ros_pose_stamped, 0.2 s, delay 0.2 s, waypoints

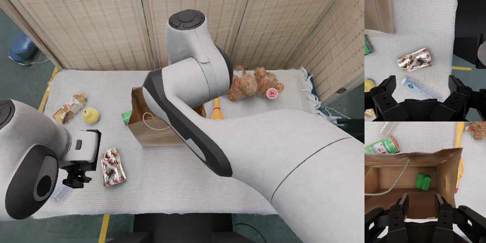R 539 -29 305, 2 -2 -100, 3 -100 2, 42. L 332 258 315, 0 0 -100, -100 -1 0, 85. Camera 215 -15 892, 39 0 -92, -1 -100 0
right_pose: {position: {x: 0.5392, y: -0.0290, z: 0.3055}, orientation: {x: 1.000, y: 0.014, z: 0.008, w: 0.008}}
right_gripper: {position: 0.0423}
left_pose: {position: {x: 0.3317, y: 0.2581, z: 0.3148}, orientation: {x: 0.711, y: -0.703, z: 0.001, w: 0.002}}
left_gripper: {position: 0.0849}

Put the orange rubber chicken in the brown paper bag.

right_pose: {position: {x: 0.5155, y: -0.1380, z: 0.3358}, orientation: {x: 1.000, y: 0.026, z: -0.002, w: 0.001}}
right_gripper: {position: 0.0417}
